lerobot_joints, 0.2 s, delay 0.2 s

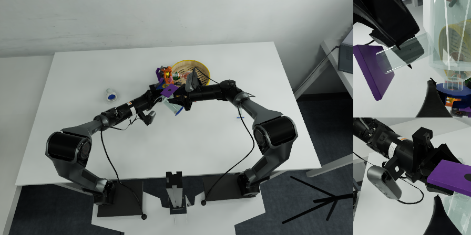R joints 16 96 -61 86 59 -105, 313 -4 229, 13 94 -33, 97 -19 -16, 36. L joints -15 93 -41 56 -52 69, 349 45 197, 53 -83 -17, 11 27 -96, 34. Camera -144 -4 924, 46 -1 -89, -6 -100 -1
{"right_j1.pos": 16.2, "right_j2.pos": 95.6, "right_j3.pos": -61.0, "right_j4.pos": 85.9, "right_j5.pos": 59.0, "right_j6.pos": -105.2, "right_grip.pos": 36, "left_j1.pos": -15.4, "left_j2.pos": 93.1, "left_j3.pos": -41.1, "left_j4.pos": 56.2, "left_j5.pos": -51.9, "left_j6.pos": 69.2, "left_grip.pos": 34}

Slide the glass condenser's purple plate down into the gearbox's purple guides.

{"right_j1.pos": 16.8, "right_j2.pos": 96.7, "right_j3.pos": -61.6, "right_j4.pos": 86.6, "right_j5.pos": 57.7, "right_j6.pos": -105.9, "right_grip.pos": 37, "left_j1.pos": -15.4, "left_j2.pos": 93.1, "left_j3.pos": -41.1, "left_j4.pos": 56.1, "left_j5.pos": -51.9, "left_j6.pos": 69.2, "left_grip.pos": 20}
